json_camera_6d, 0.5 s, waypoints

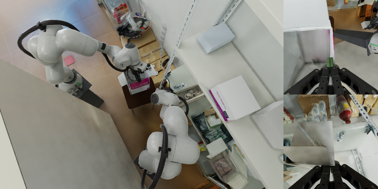R 273 -4 1291, 56 -9 82, -39 -91 17, 5. L -23 -97 1249, 15 61 78, 30 73 -62, 4. Camera 2141, -1 -23 -97
{"right": {"position": [0.273, -0.004, 1.291], "rotation": [-0.731, 0.415, 0.541, -0.389, -0.906, 0.169], "gripper": 0.005}, "left": {"position": [-0.023, -0.097, 1.249], "rotation": [0.944, -0.321, 0.073, 0.295, 0.728, -0.619], "gripper": 0.004}}

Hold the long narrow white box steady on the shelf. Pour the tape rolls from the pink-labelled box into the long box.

{"right": {"position": [0.340, -0.040, 1.317], "rotation": [-0.739, 0.423, 0.525, -0.395, -0.903, 0.171], "gripper": 0.000}, "left": {"position": [-0.008, -0.039, 1.299], "rotation": [0.934, -0.349, 0.075, 0.348, 0.842, -0.413], "gripper": 0.000}}
